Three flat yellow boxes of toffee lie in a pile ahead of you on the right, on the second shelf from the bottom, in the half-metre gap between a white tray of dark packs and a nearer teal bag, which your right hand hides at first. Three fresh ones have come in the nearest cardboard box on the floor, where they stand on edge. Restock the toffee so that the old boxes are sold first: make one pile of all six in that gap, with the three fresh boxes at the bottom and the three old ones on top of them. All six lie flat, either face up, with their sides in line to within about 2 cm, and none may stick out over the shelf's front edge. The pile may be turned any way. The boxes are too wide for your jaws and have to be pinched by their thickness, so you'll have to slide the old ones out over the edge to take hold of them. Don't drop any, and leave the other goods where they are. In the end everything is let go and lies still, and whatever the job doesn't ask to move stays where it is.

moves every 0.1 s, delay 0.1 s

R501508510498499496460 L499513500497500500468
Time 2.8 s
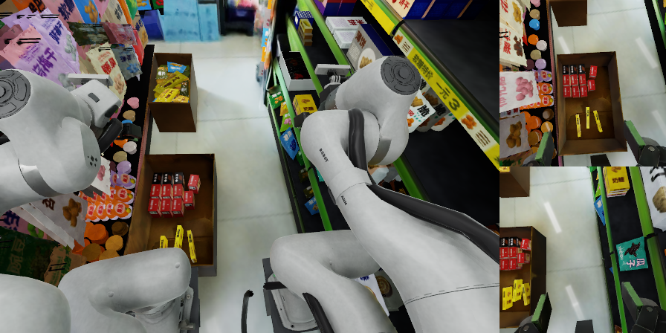C557 R553632374492587548599500517088e561589225 L418633354493586550599499515088e455591208

R502517520496499493460 L498526500494500500468
R503523529495499491460 L496535500491500499472
R504522529495498491460 L495533500492499499482
R505521526495498490460 L495533499492500499492
R504522526495498490460 L496534499493500500500
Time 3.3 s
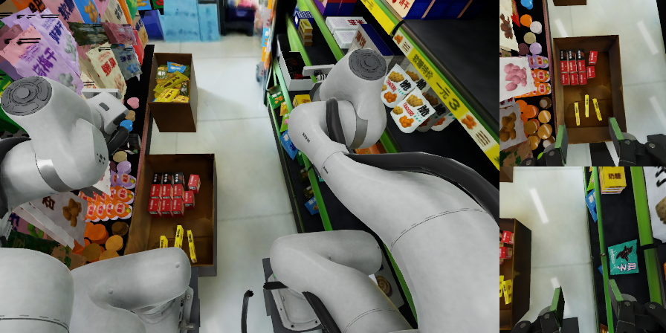C557 R555642384502591541597489520054e559578237 L417648353494592539599499515056e454586213

R504523527496499490460 L496535499493500500500
R505522527496499490460 L496534499493499500500
R505521526497499490468 L496534498492499499500
R504522527497498490477 L496534499492500499500
R504523527497498490486 L495535499493500500500
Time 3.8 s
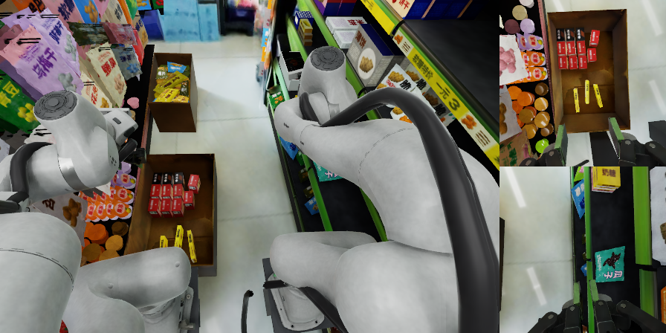C557 R557654397517592535593474525009e553568258 L416666352496597526599500516056e452577224

R504523527497499490495 L496535499494500500500
R504522528498499489500 L496535498494500500500
R504522527498498489500 L496534498494500499500
R504523526498498490500 L495534498494500499500
R505522527499498491500 L496534498494500500500
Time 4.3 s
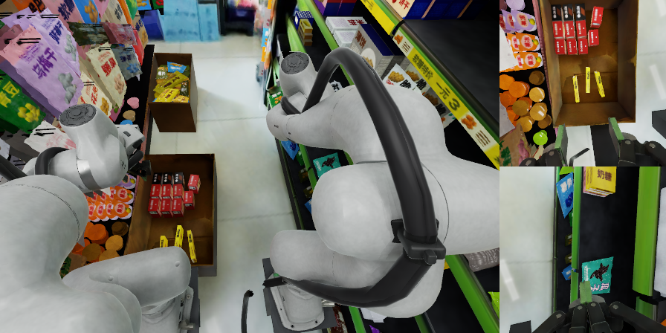C557 R559666410533589531586458531000e550564281 L414684350497599514599501515056e449569239

R504522528500497490500 L496534498495500500500
R504523527500497490500 L497535498495500500500
R503523527500498490500 L496535497495500500500
R504523527500498490500 L496535497495500500500
R504523527501498490500 L496534498496500500500
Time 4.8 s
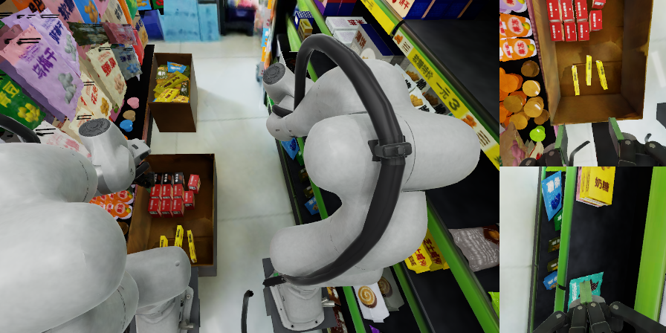C557 R561680424547582531574444536000e550567303 L413704348498600502599502515056e443564261

R504523526502497490500 L496534498496500500500
R504523527503497490500 L496534497497500500500
R504523527503497490500 L496534497497500500500
R505524527503497490500 L496535497497500500500
R505524526504497491500 L496535497497500500500
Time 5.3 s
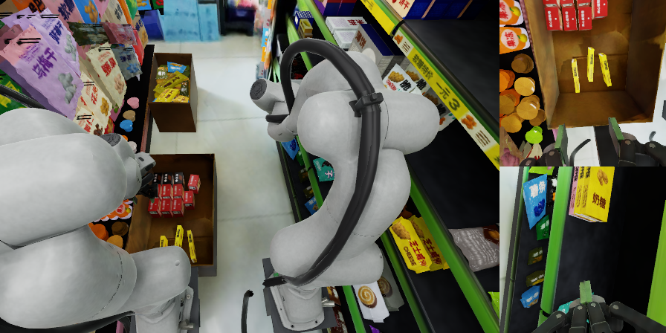C557 R563692437559572537561430538000e551574322 L412722346498600496599502515056e437566283

R505523526504497491500 L496535497498500500500
R506523526504497491500 L497535497498501500500
R506523526505497492500 L496534497
R506522522504497493500 L496531498498500500500
R505515515503498496500 L497521499
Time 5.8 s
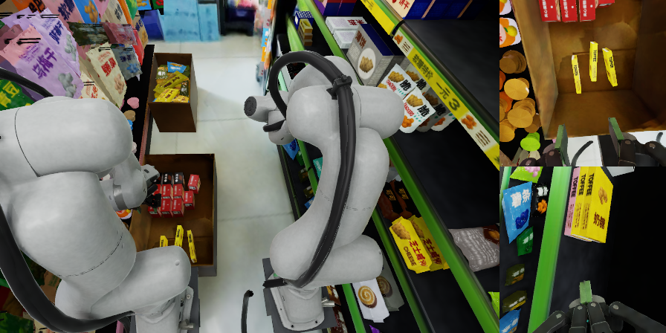C557 R567705449566560545548420536000e550583336 L410739343499600492599503514056e431573303

R504509511 L499516500
R504506508501500499500 L499514499
R505507507 L499516498
R503507506 L499513500499500500500
R502505505501499499500 L499509500
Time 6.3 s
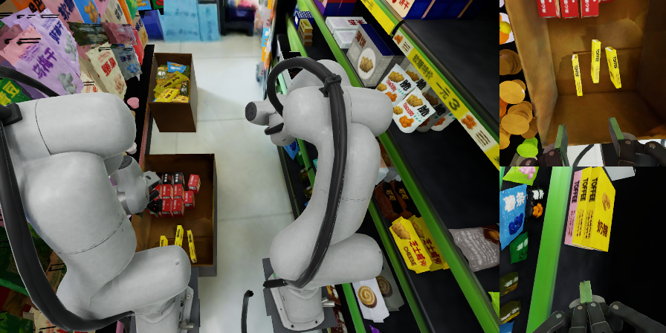C557 R569709453567558546546419535000e550588341 L410746342498600491599503514056e428578311

R501504503 L500506500
R503505503 L499507499
R503505504500501500500 L499508500
R504505505 L499508500
R503506504499500501500 L499507500
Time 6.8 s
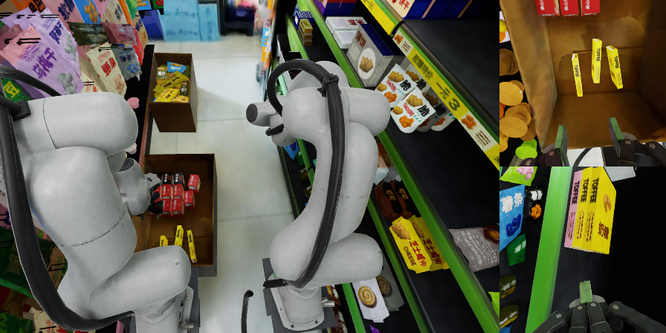C557 R570711454568557546546418535000e550590343 L410750342498599490599503514056e427581315

R502503502 L500504500
hold
hold
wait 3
R507509505 L499513499499500499500
R514518510 L498525498
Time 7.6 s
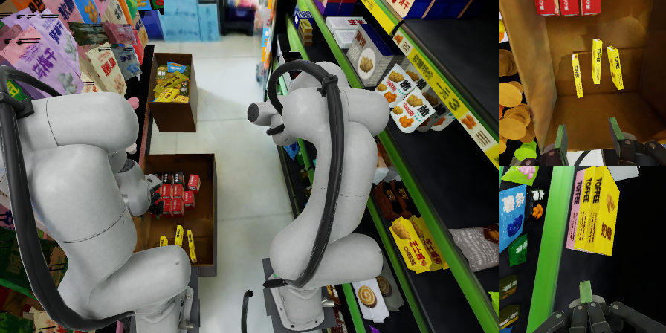C557 R571712455567558546546419535000e550592344 L410752342499599490599503514056e426583318

R518525515 L497535497499501499500
R517524515 L499535497
R514519514 L499533497
R512518513 L499533497500500499500
R510517513 L498534497
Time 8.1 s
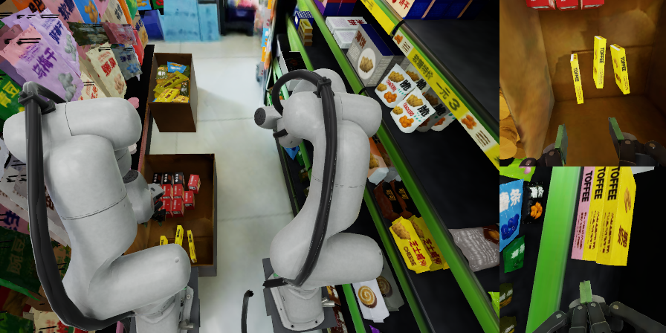C557 R580724461567558546546419536000e553601351 L409770339500599488599501513056e419600331

R508515513 L498534497501500500500
R502508511 L498534497
R498502510 L499534496502501501500
R496499509 L497534497
R496499509 L497534497
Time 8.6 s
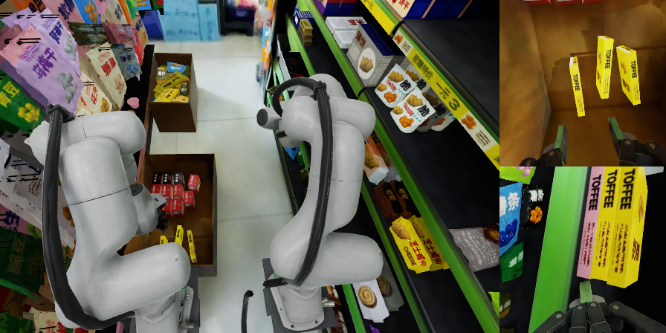C557 R581728466567558546546419535000e553607355 L409787337500600490599501513056e414618339

R496501508 L496534497501500500500
R496500509 L495534498
R496500509 L495533497502500499500
R496500509 L494534499
R498500505 L495529500
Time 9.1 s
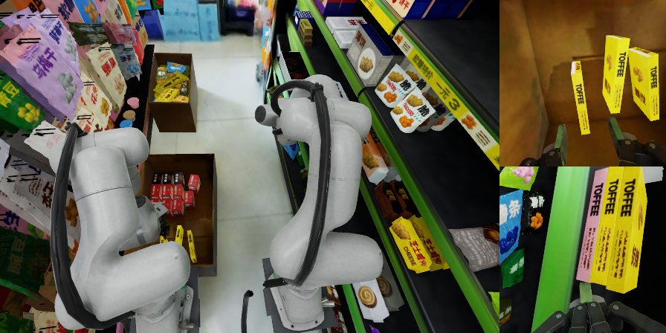C557 R579728470567558546546419535000e553609356 L407805335501600492599501513056e410636342

R499500502 L497525500
R508498495 L501517501
R515497490 L501514501
R524497491 L500507501
R527497497500499500500 L499502501
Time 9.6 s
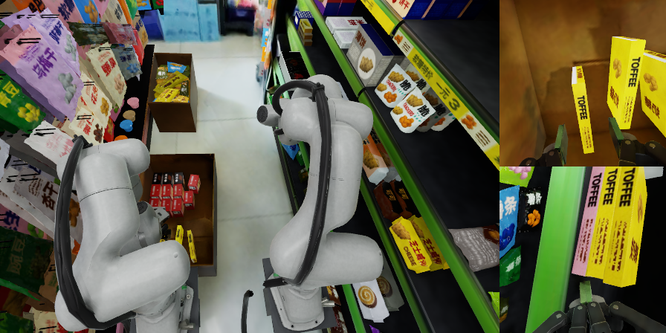C557 R583727469567558546546419535000e554609356 L406814335501600492599500513056e408646342

R529499502500498500500
R528500503
R527501504500498500500
R526501504500498499500
R518502508
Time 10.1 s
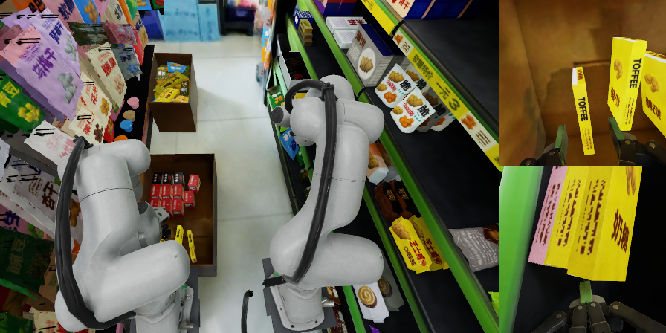C557 R598727469567558547545418537000e560608355 L406814335501600492599500513056e409646342

R513503512
R501502514500498500500
R494502512
R488500511500495501500
R486499512500492500500
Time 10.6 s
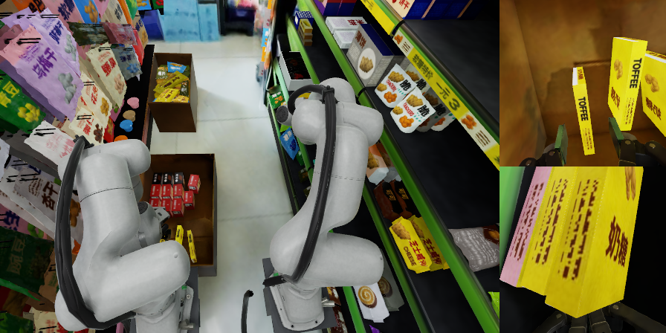C557 R600728474565558549543418538000e561612357 L406814335501600492599500513056e409646342

R485501512500490500500
R485500511500490500500
R483500510501490501500
R483500508501490501500
R486500505500492500500
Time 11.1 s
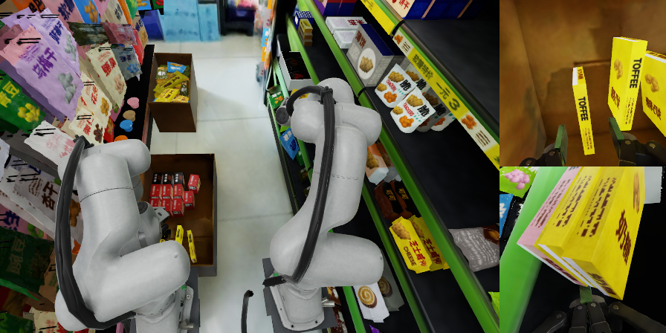C557 R592728479556558559536419546000e561613357 L406814335501600492599500513056e409646342

R487500504500494500500
R487495493
R487491483
R482489478503502498500
R478490482506504495500
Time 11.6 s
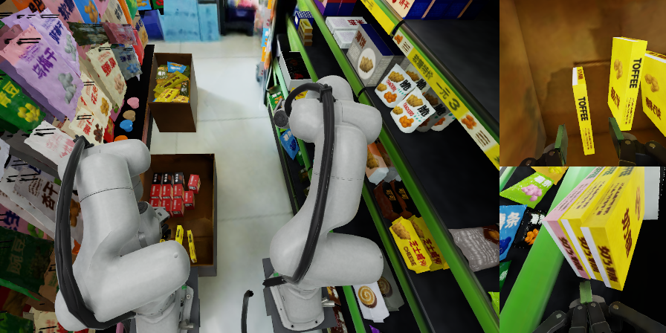C557 R584725476552557563533418547000e557610356 L406814335501600492599500513056e409646342

R470496490508505492500
R468498494510506491500
R469498497510507491540
R470500496510507490540
R472499501511507490540
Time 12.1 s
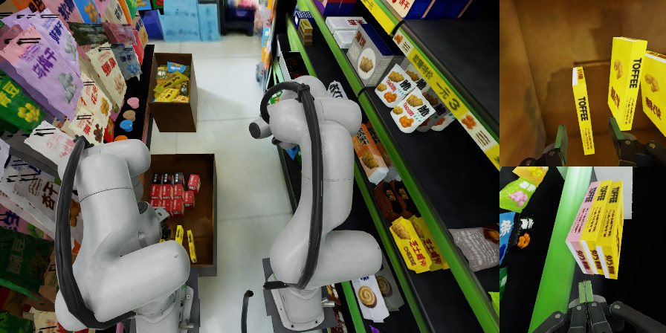C557 R570724473565539565524408531006e545609356 L406814335501600492599500513056e409646342

R475498505512507489540
R487500505507505494540
R494500510507505494540
R500497516509506493540
R497500514508505493540
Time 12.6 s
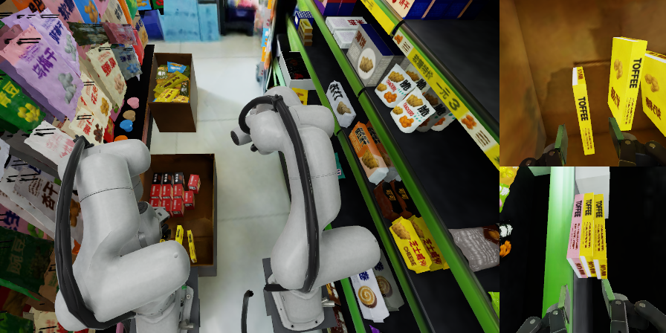C557 R562722477577515561510401512053e534622359 L406814335501600492599500513056e409646342

R493505510506503494535
R499496510505503495527
R500496512506504495518
R496502509505503495510
R497501505503502497500
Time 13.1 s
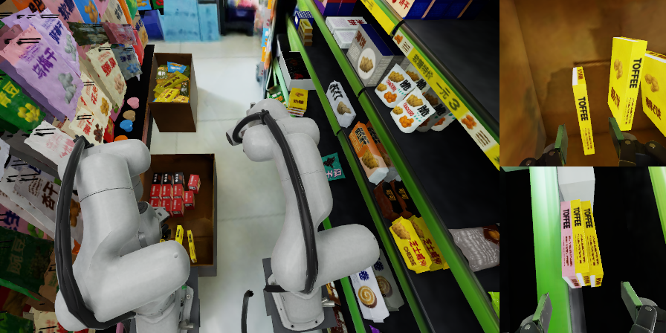C557 R559723481582501558501400502088e530635361 L406814335501600492599500513056e409646342

R500499506
R501497508
R500499509
R500501506
R500501503
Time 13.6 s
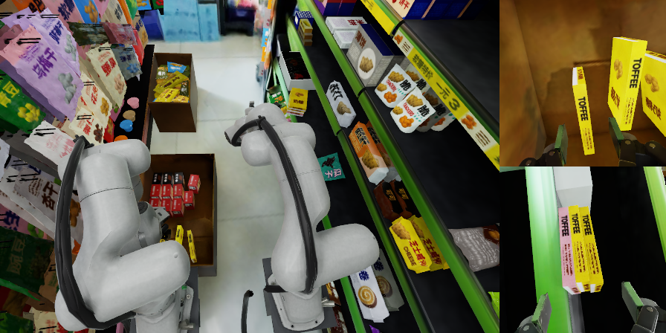C557 R559723484582500557500400501088e529640361 L406814335501600492599500513056e409646342

hold
hold
hold
R508500504500498500500 L499513500
R517500507500496500500 L498525500
R520500510500497501500 L498531500
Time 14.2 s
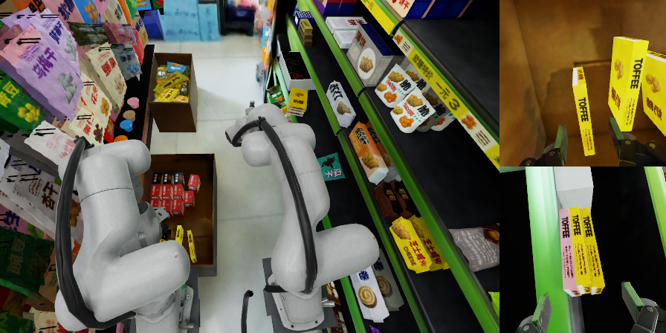C557 R561723485581500558500400501088e530641361 L406816335501600492599500513056e409648342

R516500510 L499528500
R510498510500499500460 L499521501501500500460
R511501510500499499460 L500521500500500500460
R509501507500500500460 L501513500500500500460
R502500504500500500460 L501505501500500500460
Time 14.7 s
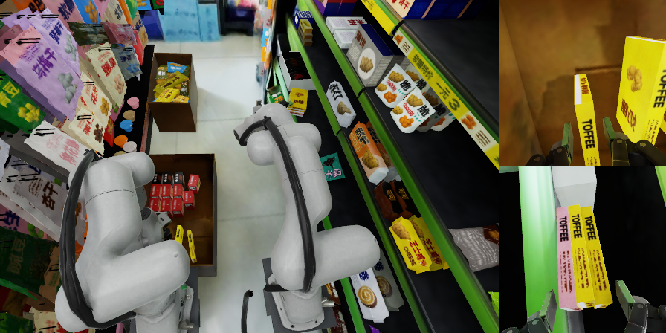C557 R569723490580501560500400501072e534642362 L405828334501600492599500513037e408660340

R497500500500500500460 L500499501501500500468
R499500499501500500460 L500499500500500500478
R501499499501500500460 L500500500500500500483
R501499500500500500460 L500500500500500500483
R500499500500500500460 L500487500500500500483
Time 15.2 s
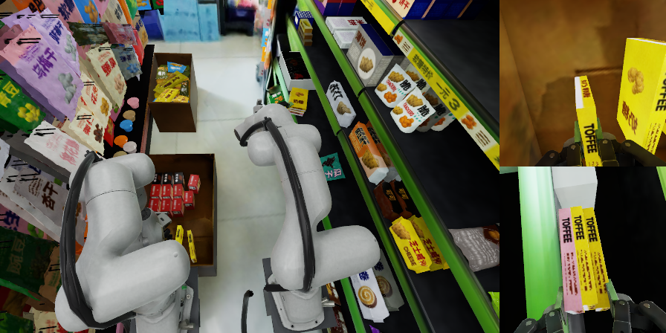C557 R569723490580501560501400501050e534642362 L405829334501600492599500513018e409658341

L499473499
R498492498 L505463504500500502490
R495484496 L510464508499500503490
R493479494 L515468511498501505490
R495487495 L509480506499500504490
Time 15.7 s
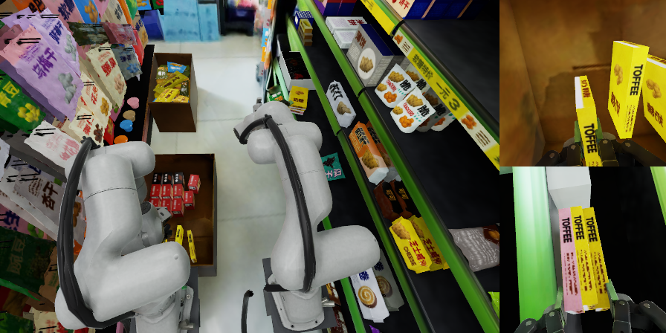C557 R567718490580501560501400501050e533637362 L409814338498600492599503512018e416645344

R495485491500499499490 L512474510498500505490
R492477488499498499490 L519466516497500506490
R487466485499496500490 L529454525495500507490
R487466484499496501490 L533453526494499508490
R490472484498495500490 L529460523494498505490
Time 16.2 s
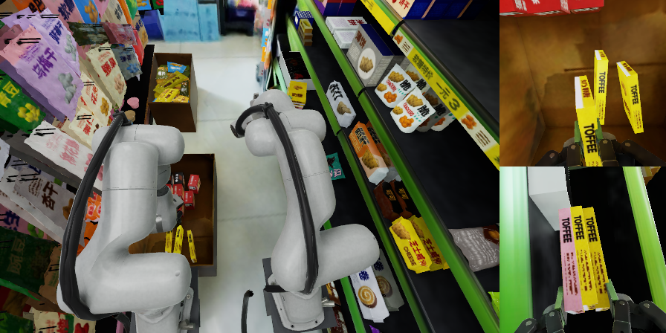C557 R563707485578502562501400503050e531624359 L419798346489599487599512512017e436629347

R490473484498495500490 L526463523494498503490
R488471485499495500490 L527463524494497501490
R489470484499495500490 L529463525494497500490
R489471484499494500490 L530466523494497497490
R490471483499494501490 L528467523494496495490
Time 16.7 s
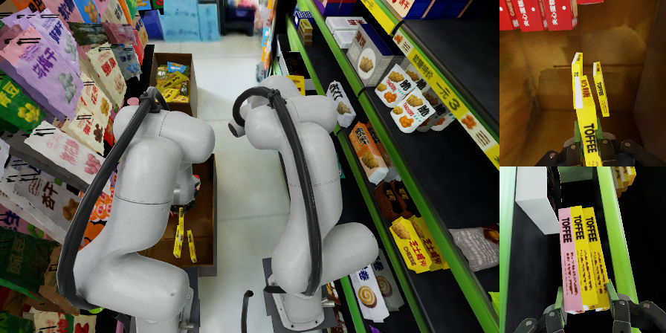C557 R557693477573504569500400505050e531605350 L435778359487596477598516514017e457610340

R491470484499494501490 L526469523495496494490
R491471484499493501490 L529471522496496492490
R491471484500493500490 L530474521497496491490
R491470483500493500490 L528475520497496490490
R491471483500493500490 L526477519498496490490
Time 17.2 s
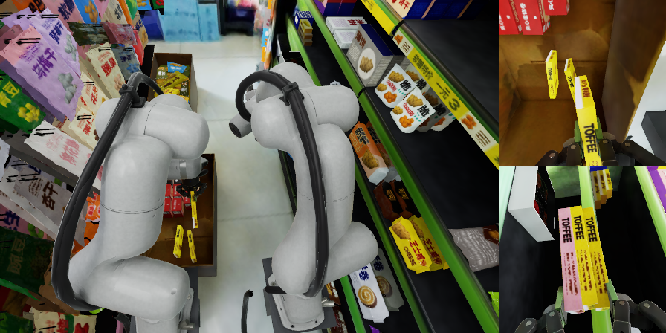C557 R552678469564506576501400507050e533589338 L450763370501595469598505519017e454599334

R491471484500493501490 L527479518499497489490
R493470484500494501490 L526482516500497489490
R491470484500493500490 L526483516501496489490
R491470483500493500490 L527484517501496489490
R492471483500493500490 L528484517501497488490
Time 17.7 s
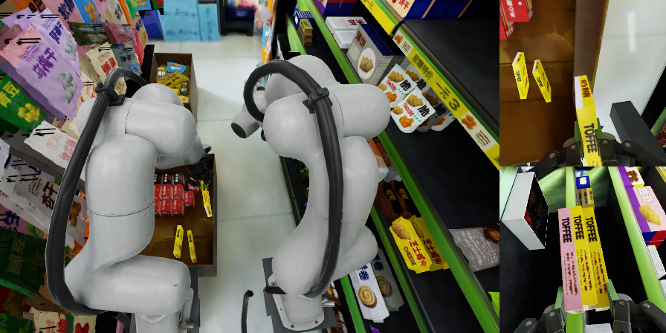C557 R547663461554506584501400507050e538576324 L463753379520593469596488526017e448595332

R492470483501493500490 L528486517502497488490
R492470483501493500490 L528486517503496488490
R492471483501493501490 L529487516503497488490
R492470484501492501490 L530487517503497487490
R492470484501492500490 L529488518503496487490
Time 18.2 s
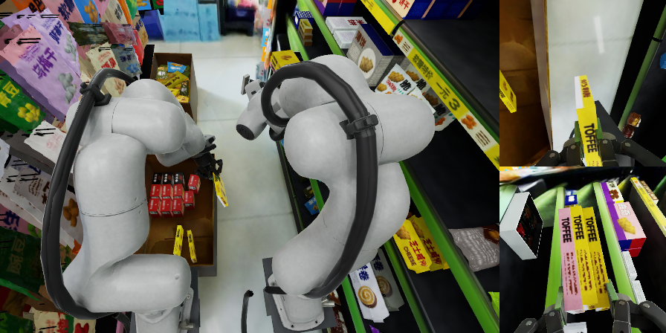C557 R542646452542505591501400506050e545568307 L479744389543587475589465530017e443595332

R493471483501493500490 L529490518503496488490
R493471483501493500490 L530490518504497488490
R492470483502493500490 L531489519504497488490
R493470483502493500490 L529490518504496488490
R492470483502493500490 L529490518504496488490
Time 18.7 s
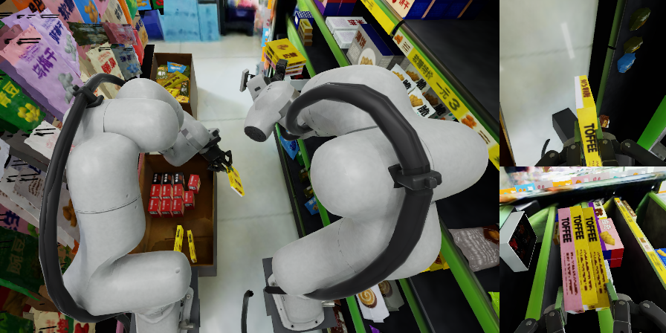C557 R538632444531503595500400503050e551564292 L493739397560578483579447532017e439597334

R494475486501494500490 L530490518505496488490
R496479488501495499490 L530491519505496488490
R497485492501496499490 L530492519505496489490
R496488493501497500490 L530492519505496489490
R498493497 L530491519506496489490
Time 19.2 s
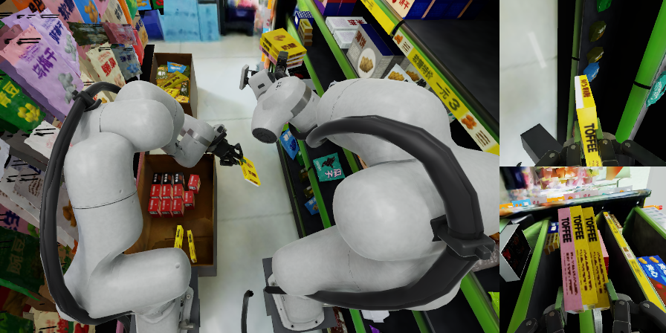C557 R535621438522501598500400501050e556564280 L510733406576564494563429531017e435603337

R499497499 L529491519506496489490
L529492519506496489490
L530492519506496489490
L530493519506496489490
L529492519506496489490
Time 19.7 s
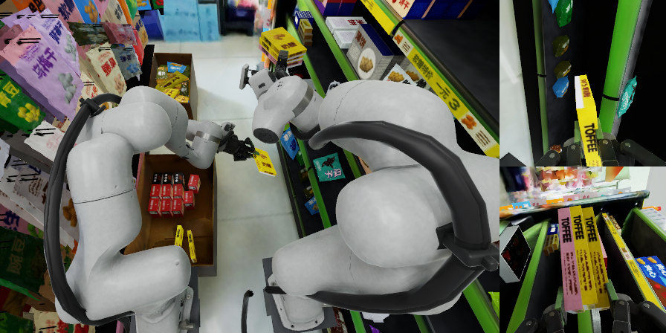C557 R535620437522501598500400501050e557564279 L525729415588548504546415526017e433611341

L529492520506496489490
L529492520506495490490
L530493519506495490490
L530493519507496490490
L529494519507496490490
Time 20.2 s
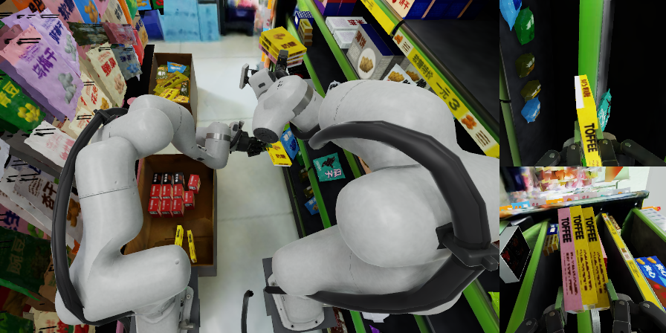C557 R535620437522501598500400501050e556564279 L541724424594530514527406518017e434623345

L529494520506496491490
L531494518506495491490
L531494519507495491490
L531496518507495491490
L530496518506496491490
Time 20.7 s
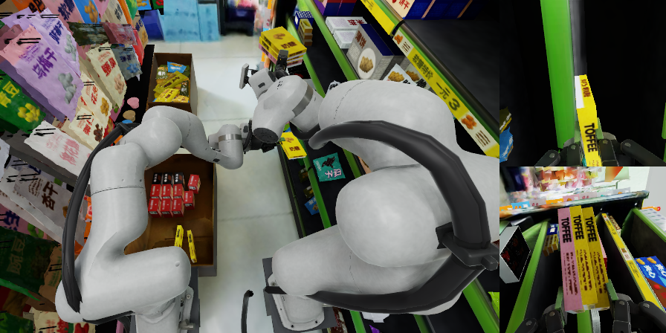C557 R535620437521501598500400501050e556564279 L555721432596514523512401509017e438635348

L529497517506497493490
L525499514505497495490
L520501512503497496490
L515502508502498497490
L512503507
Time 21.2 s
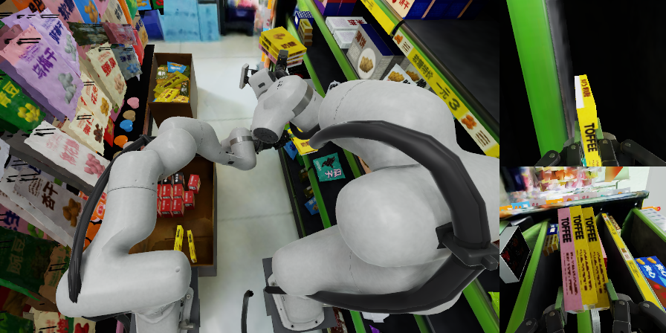C557 R535620437522501598500400501050e556564279 L568721438596502528501400501017e447647349

L510503505501499498490
L509503504
L505503503e511502499
L504503503e512499499
L505502503
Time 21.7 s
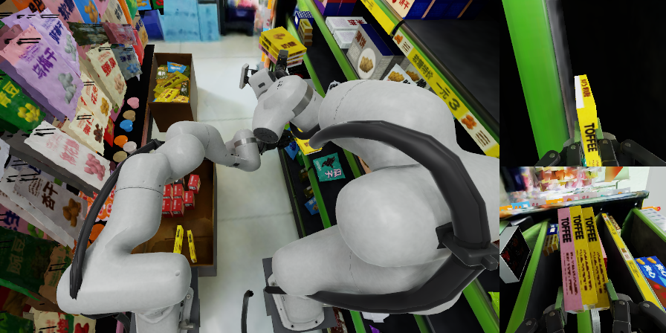C557 R535620437522501598500400501050e556564279 L572722439596500529500400499017e452651349

L507505502499500501490
L505505503
L503503502
L501502501
L499502501
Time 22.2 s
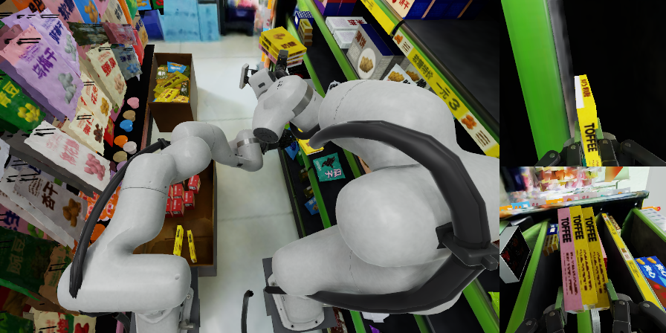C557 R535620437522501598500400501050e556564279 L574723440596501528501400500017e455651348

hold
hold
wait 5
L503503501500501500490
L507507503499502500490
L506510503
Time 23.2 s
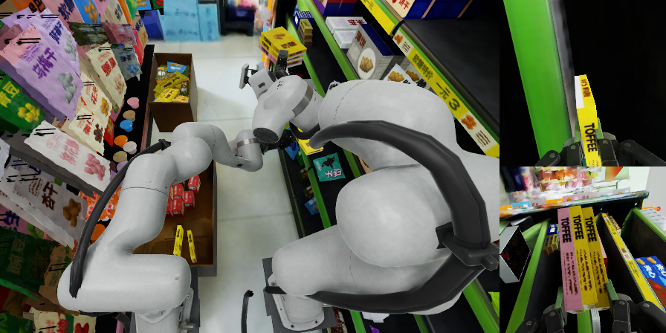C557 R535620437522501598500400501050e556564279 L575724440596501527500400501017e456653348

L504509503
L500504502500500500519
L499501501500500500519
L500501500500500501519e505495500
L500501499500500501510e505495500
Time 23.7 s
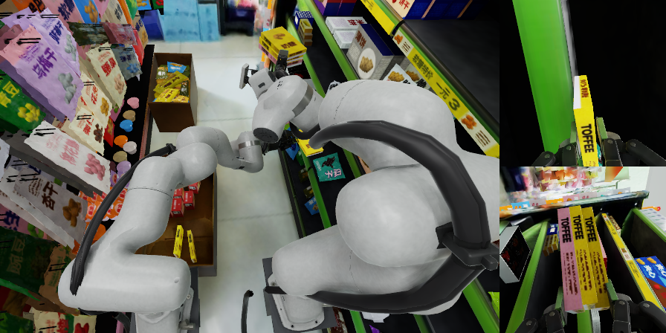C557 R535620437522501598500400501050e556564279 L576727441596501527501400501035e458655347

L495499491500498500500
L488500483500495500500
L483499477500493500500
L484495477500493500500
L494490484500495501500
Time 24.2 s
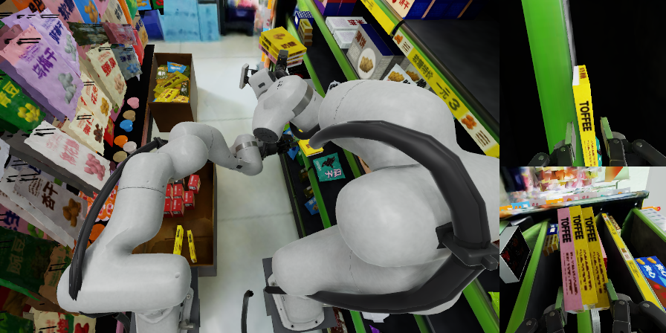C557 R535620437522501598500400501050e556564279 L571726434594501534500400501036e452649349

L501486491500497501500e495480500
L509489500e509488499
L514497503
L509505504
L506505505
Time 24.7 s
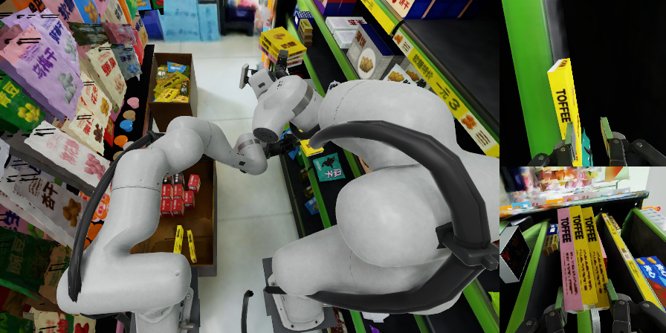C557 R535620437522501598500400501050e556564279 L575721432593501536501400501036e451644349

L505502505
L509502504
L508503503
L505503503
L504502504
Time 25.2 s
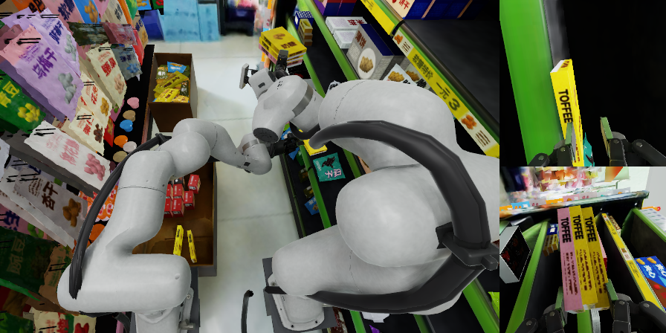C557 R535620437522501598500400501050e556564279 L579721434593501536500400501036e455646348

L506502504
L507503503
L503503502
L499503501
L498502500
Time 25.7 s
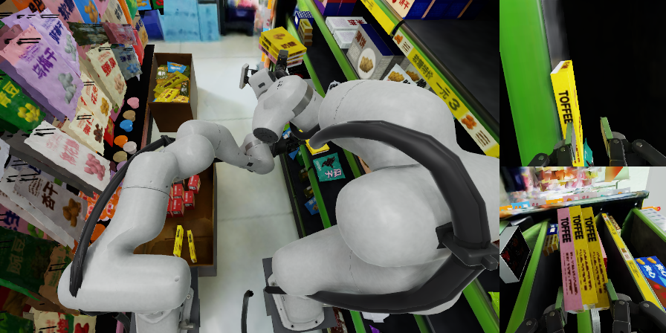C557 R535620437522501598500400501050e556564279 L581721435593501536501400501036e458648348

L499502499
hold
hold
hold
hold
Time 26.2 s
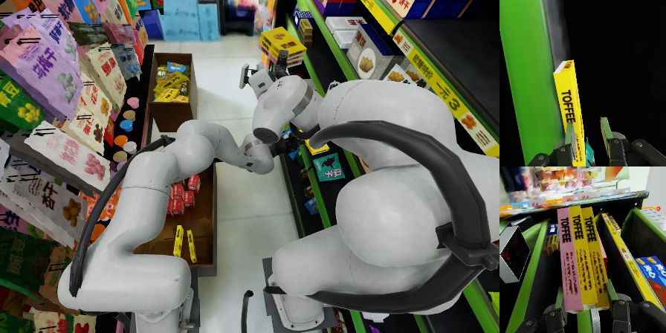C557 R535620437522501598500400501050e556564279 L581722435593501536501400501036e457647348

hold
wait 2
L488497496
L475494491501499500500
L465495485497500502500
L466499481493501504500
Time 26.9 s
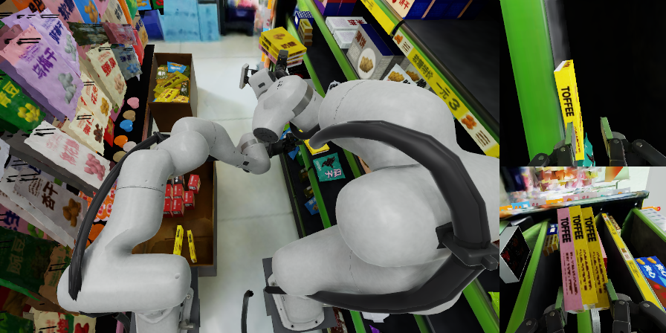C557 R535620437522501598500400501050e556564279 L575721433593502537502400502036e453643349

L472502478491503507500
L474503479491503508500
L471505479490503508500
L470505479490503508500
L471505479490503508520
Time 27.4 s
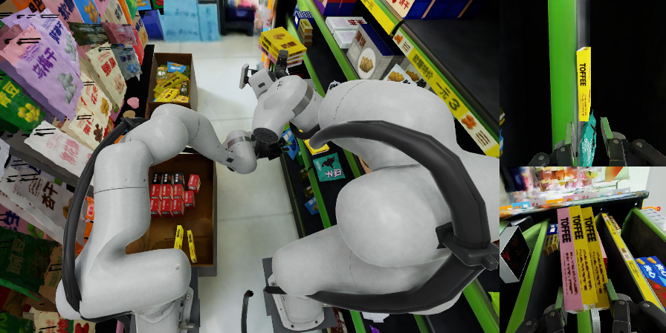C557 R535620437521501598500400501050e556564279 L557724422593522531516403519036e441627347

L472505479490503509520
L472506479490503509517e497470490
L472506479490503509507
L472506479491503509500
L473507478491503509500
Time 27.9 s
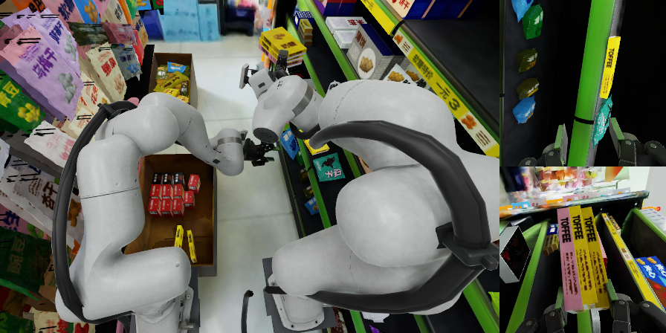C557 R535620437521501598500400501050e556564279 L543727413589539523531411533057e438614343

L473507479491503509500
L472507479491503509500
L472507480491503509500
L472508479491504510500
L473508479492504510500
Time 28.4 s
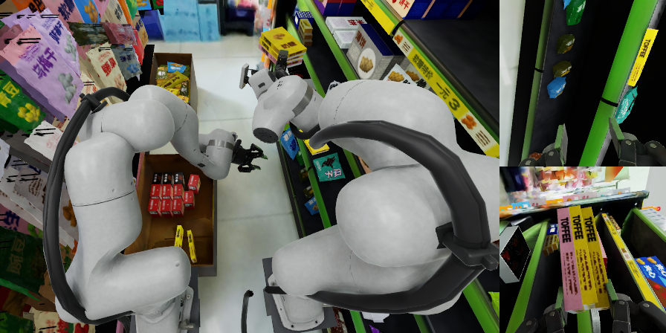C557 R535620437521501598500400501050e556564279 L526731402581558511548425546057e438602337

L474508479492504510500
L473509479492504510500
L473510480491504510500
L473510480492504511500
L473511480493504511500
